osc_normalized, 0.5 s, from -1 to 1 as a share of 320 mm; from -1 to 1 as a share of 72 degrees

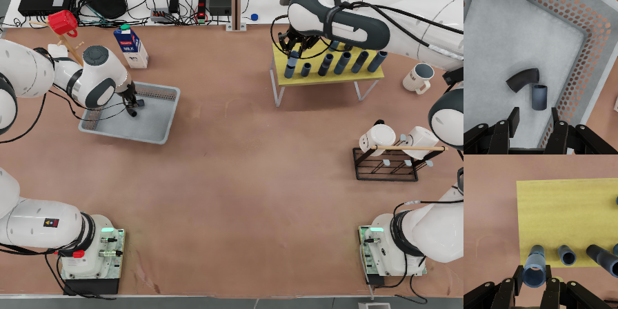R 576 -186 280, 1 -1 -100, 7 -100 1, 34. L 529 425 82, 22 5 -97, 95 22 23, 47. Camera -91 18 1046, 36 1 -93, 0 -100 -1

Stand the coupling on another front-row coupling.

[-0.001, 0.000, 0.001, 0.000, 0.000, 0.000, 0.99, 0.001, 0.001, 0.001, 0.002, -0.001, 0.000, -0.05]
